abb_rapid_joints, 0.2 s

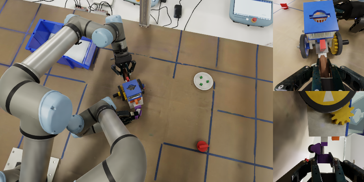R joints 138 -41 89 -46 -159 77, 411 -87 83, 45 -89 0, 23 12 96, 34. L joints -101 -143 -55 -104 67 149, 607 11 61, -57 -29 -77, -45 89 -1, 24. Camera 256 -122 972, 30 7 -95, 22 -98 0
T_ROB_R: MoveAbsJ [137.6,-41.5,89.2,-46.2,-159.2,77.1], vmax, fine, tool0;
T_ROB_R: g_MoveTo 34.3;
T_ROB_L: MoveAbsJ [-101.1,-143.3,-55.2,-104.4,67.2,149.0], vmax, fine, tool0;
T_ROB_L: g_MoveTo 24.2;

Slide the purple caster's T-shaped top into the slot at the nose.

T_ROB_R: MoveAbsJ [138.5,-40.0,85.9,-44.7,-154.9,76.7], vmax, fine, tool0;
T_ROB_R: g_MoveTo 8.6;
T_ROB_L: MoveAbsJ [-101.1,-143.4,-55.2,-104.4,67.4,149.0], vmax, fine, tool0;
T_ROB_L: g_MoveTo 0.3;
